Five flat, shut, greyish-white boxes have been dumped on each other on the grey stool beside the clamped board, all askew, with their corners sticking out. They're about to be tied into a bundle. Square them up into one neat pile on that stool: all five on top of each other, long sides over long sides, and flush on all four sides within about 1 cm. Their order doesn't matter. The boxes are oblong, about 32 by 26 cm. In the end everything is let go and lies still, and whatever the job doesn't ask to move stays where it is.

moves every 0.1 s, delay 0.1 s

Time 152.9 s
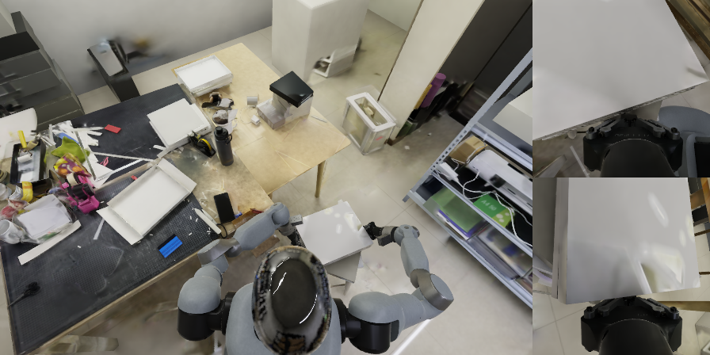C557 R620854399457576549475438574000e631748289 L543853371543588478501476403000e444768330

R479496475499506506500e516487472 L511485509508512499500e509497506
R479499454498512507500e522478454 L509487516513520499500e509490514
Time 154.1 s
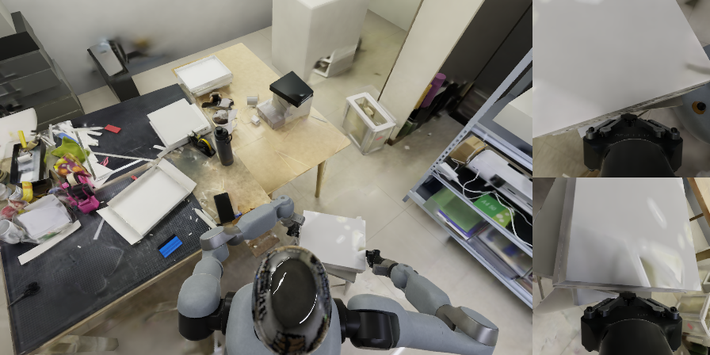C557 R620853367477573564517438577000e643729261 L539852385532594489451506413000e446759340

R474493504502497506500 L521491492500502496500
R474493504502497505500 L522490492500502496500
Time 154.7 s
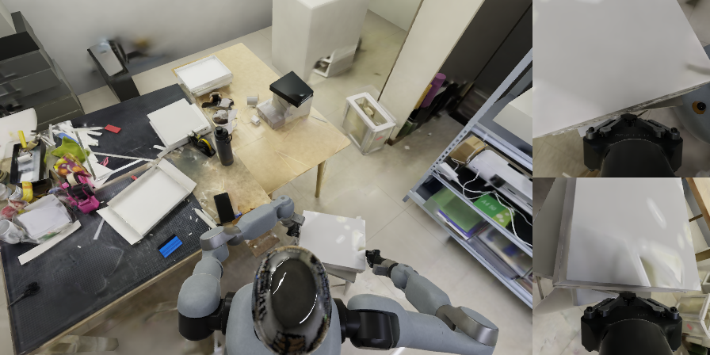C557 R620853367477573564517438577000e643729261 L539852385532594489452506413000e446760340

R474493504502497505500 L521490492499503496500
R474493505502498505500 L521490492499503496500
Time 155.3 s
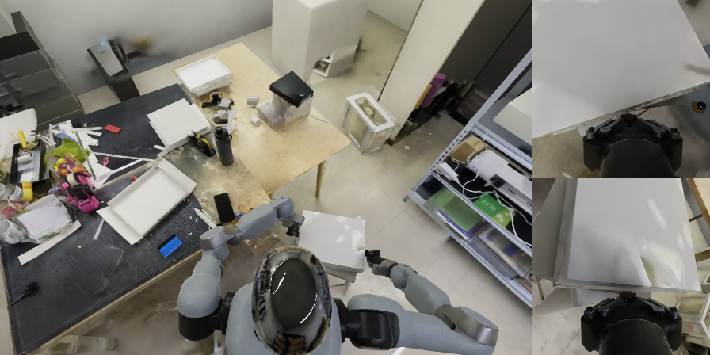C557 R620853367477573564517438576000e643729261 L539852385532594489451506413000e445759340

R476494503501497505500 L523490492499502495500
R475494504502497505500 L523490491499502495500
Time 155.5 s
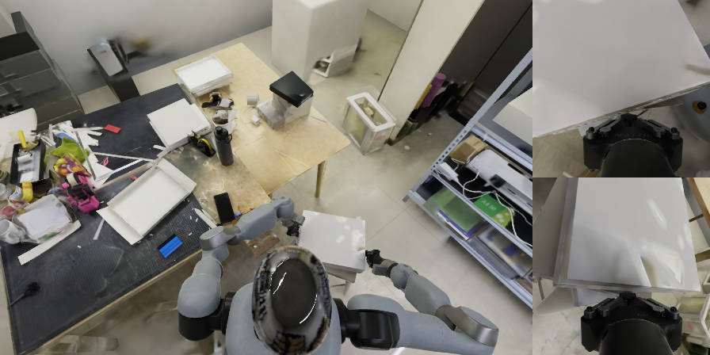C557 R620853367477573564516438577000e643729261 L539852385532594489452507413000e445759340

R476493504502498505500 L522490491499502496500
R476493504502498505500 L523490491499503496500
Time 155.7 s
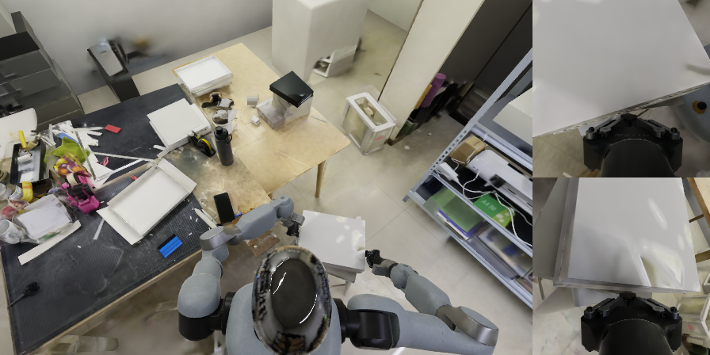C557 R620853367477573564516438577000e643729261 L539852385532594489452507413000e445759340

R476494504502498505500 L523490491499503496500
R476494504501497505500 L523490491500502495500
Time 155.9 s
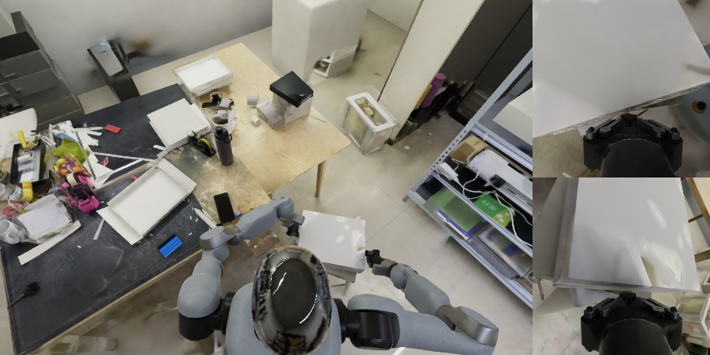C557 R620853367477573564517438576000e643729261 L539852385532594489451506413000e446759340

R476494503501497505500 L523490491500502495500
R476493504502498505500 L523490490499502495500
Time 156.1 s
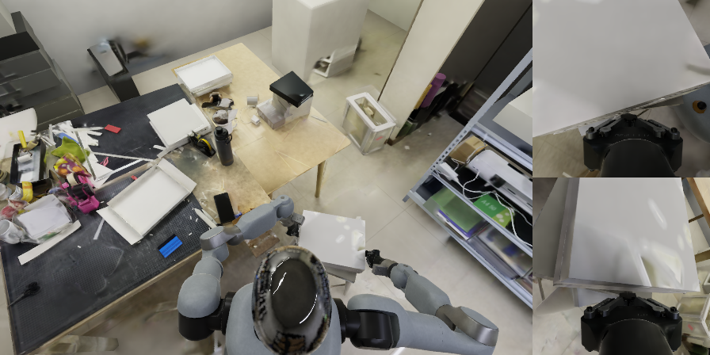C557 R620853367477573564517438577000e643729261 L539852385532594489451506413000e446759340

R476493504502498505500 L523490491499502496500
R476494504502497505500 L523490491499502496500
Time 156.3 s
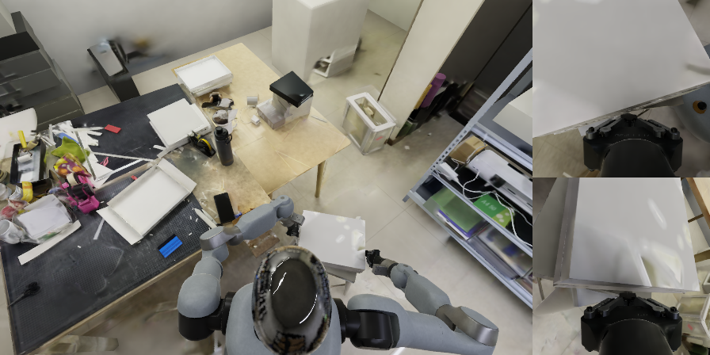C557 R620853367477573564517438577000e643729261 L539852385532594489452507413000e445759340

R476494503502497505500 L523490491499502496500
R476494503502497505500 L523490491499502495500
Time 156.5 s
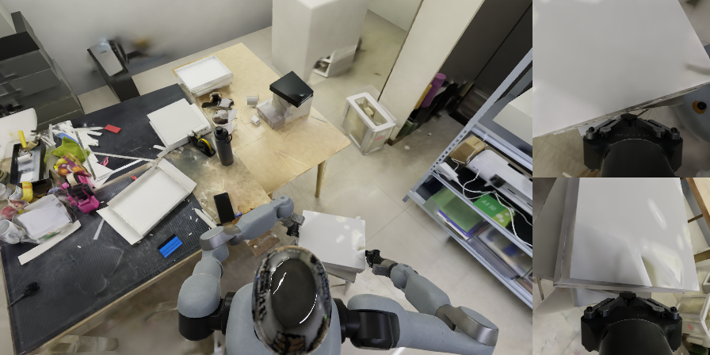C557 R620853367477573564517438577000e643729261 L539852385532594489452506413000e445759340

R476494503501498505500 L523489491500503495500
R476495503501498505500 L523489491500503495500
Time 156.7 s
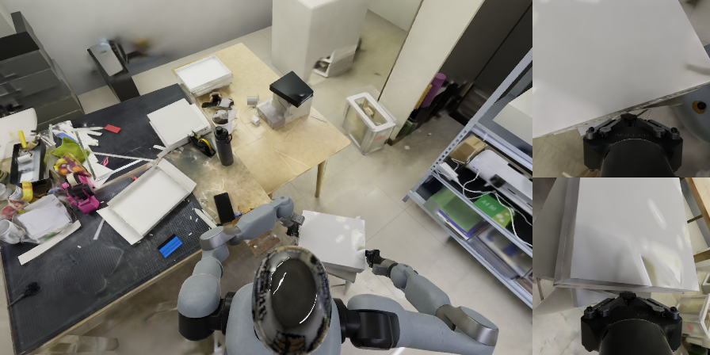C557 R620853367477573564517438576000e643729261 L539852385532594489452506413000e445759340

R476494503501497505500 L523489491499502496500
R476494504502497505500 L523490491499502496500
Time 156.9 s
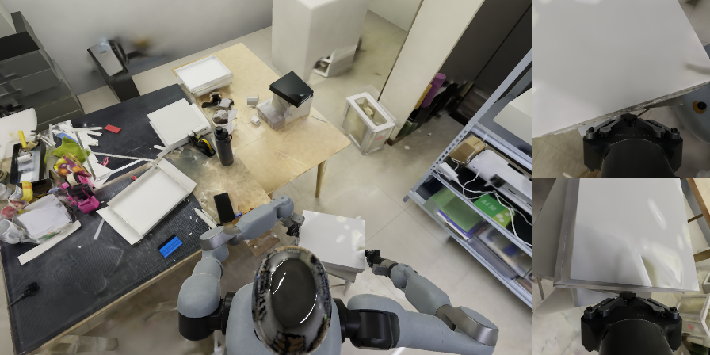C557 R620853367477573564517438577000e643729261 L539852385532594489451506413000e445759340

R476493504502497505500 L523490491499502496500
R476494504502498505500 L523490491500502495500
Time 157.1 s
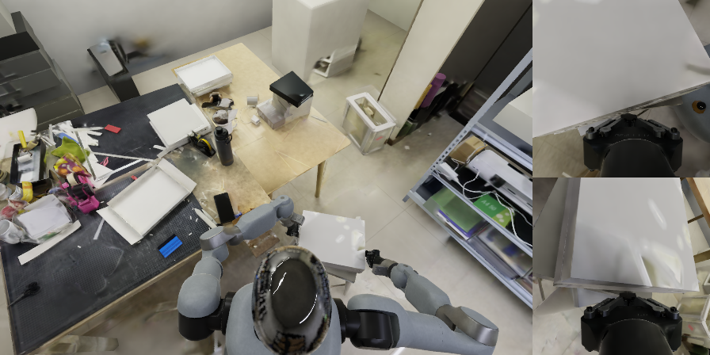C557 R620853367476573564517438577000e643729261 L539852385532594489452506413000e445759340

R476494504502498505500 L523490491500502495500
R476494504502498505500 L523490491500503495500
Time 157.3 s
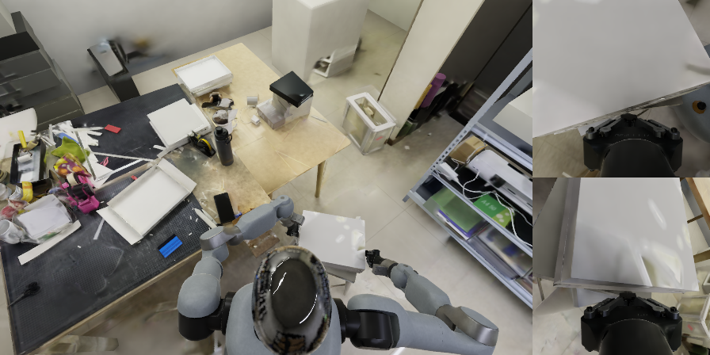C557 R620853367477573564517438577000e643729261 L539852385532594489452506413000e445759340

R476494503501497505500 L523490491499503496500
R476494503501497505500 L523490491499502496500
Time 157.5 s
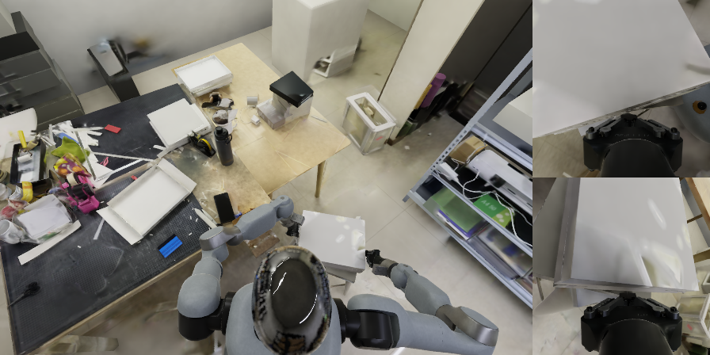C557 R620853367477573564517438577000e643729261 L539852385532594489451507413000e445760340

R476494504502497505500 L523490491499502496500
R476493504502498505500 L523489491500502495500
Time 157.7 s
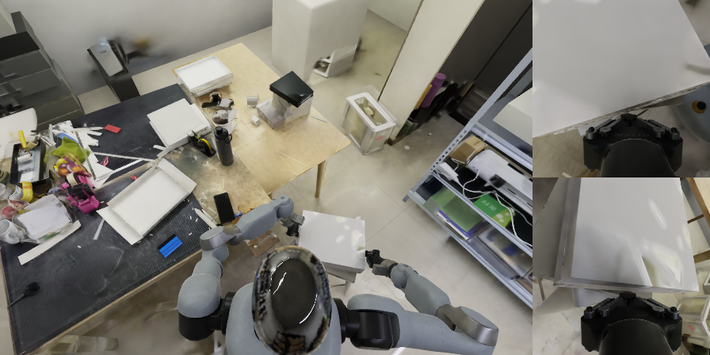C557 R620853367476573564517438577000e643729261 L539852385532594489451506413000e445759340

R477494504502498505500 L524489491500502495500
R476494504502498505500 L523490491499502495500
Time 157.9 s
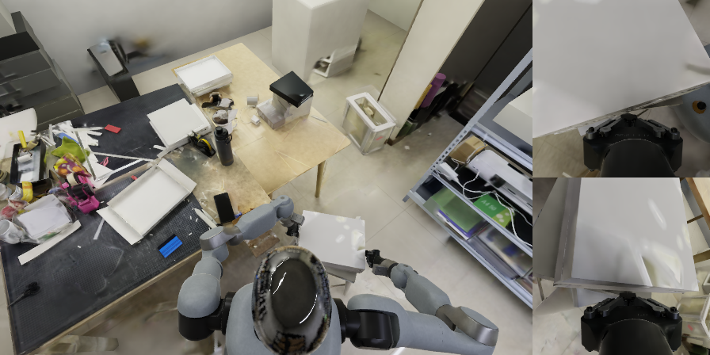C557 R620853367477573564517438577000e643729261 L539852385532594489452506413000e445759340

R476494503502497505500 L523490491499503496500
R476494503501497505500 L523490491499503496500
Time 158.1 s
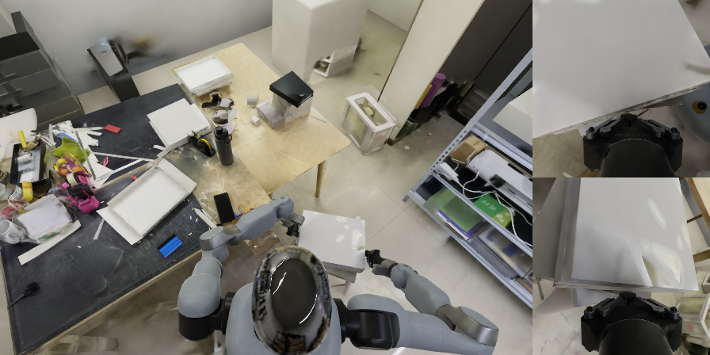C557 R620853367477573564517438576000e643729261 L539852385532594489452507413000e445759340

R476495503501497505500 L523490491500502496500
R476494504502498505500 L524490491500502495500
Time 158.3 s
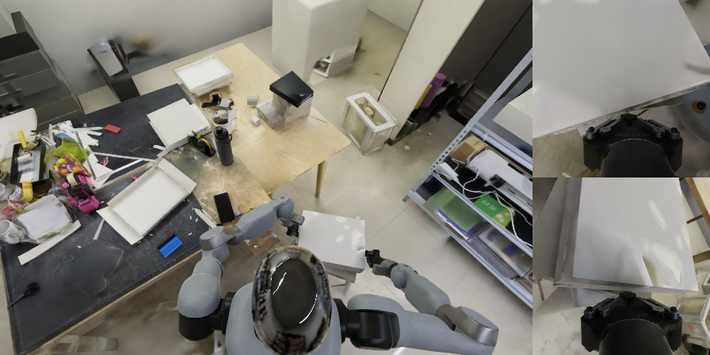C557 R620853367476573564517438577000e643729261 L539852385532594489452506413000e445759340

R477494504502498505500 L524490491500503495500
R476494503502498505500 L523490491499503495500
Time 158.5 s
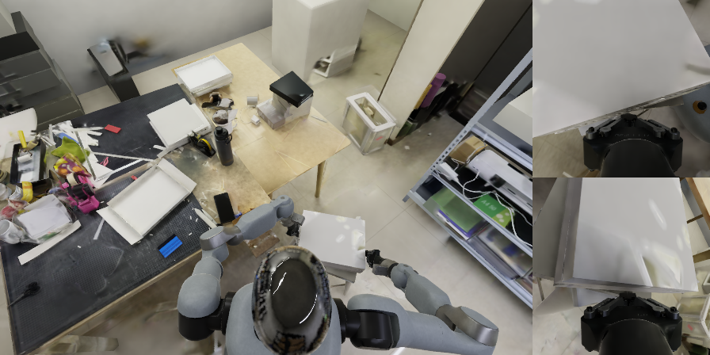C557 R620853367477573564517438577000e643729261 L539852385532594489452507413000e445759340

R475494503501497505500 L522490491499502496500
R475494503501497505500 L522490491499502496500
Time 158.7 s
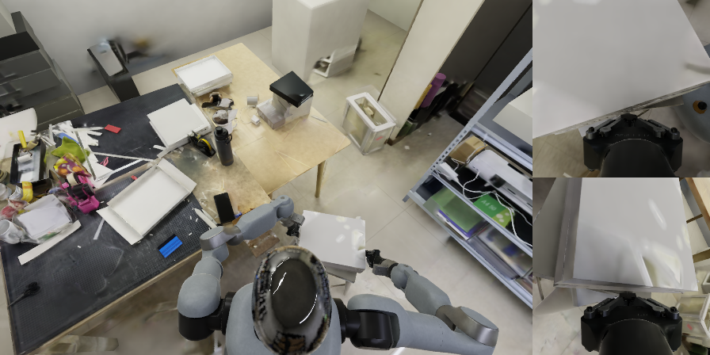C557 R620853367477573564517438577000e643729261 L539852385532594489451507413000e445759340

R475493504502497505500 L522490491499502496500
R476493505502498505500 L523490491499502496500
